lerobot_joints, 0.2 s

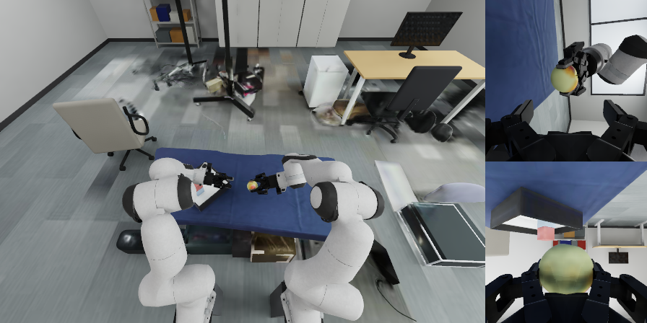R joints -23 26 26 -124 71 113 -9, 519 -17 182, -5 95 -31, -100 -6 0, 50. L joints 9 26 1 -120 -72 91 15, 519 102 211, -8 -98 -20, -8 -19 98, 85. Camera -94 12 1149, 64 2 -77, 3 -100 -1
{"right_j1.pos": -23.2, "right_j2.pos": 26.4, "right_j3.pos": 26.5, "right_j4.pos": -123.6, "right_j5.pos": 70.9, "right_j6.pos": 113.3, "right_j7.pos": -8.7, "right_grip.pos": 59, "left_j1.pos": 9.3, "left_j2.pos": 25.5, "left_j3.pos": 1.1, "left_j4.pos": -119.8, "left_j5.pos": -71.5, "left_j6.pos": 90.9, "left_j7.pos": 15.4, "left_grip.pos": 100}

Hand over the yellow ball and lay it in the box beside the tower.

{"right_j1.pos": -26.1, "right_j2.pos": 27.7, "right_j3.pos": 28.2, "right_j4.pos": -124.6, "right_j5.pos": 76.8, "right_j6.pos": 107.1, "right_j7.pos": -13.5, "right_grip.pos": 12, "left_j1.pos": 10.2, "left_j2.pos": 26.3, "left_j3.pos": -0.5, "left_j4.pos": -122.1, "left_j5.pos": -77.2, "left_j6.pos": 88.6, "left_j7.pos": 15.9, "left_grip.pos": 100}
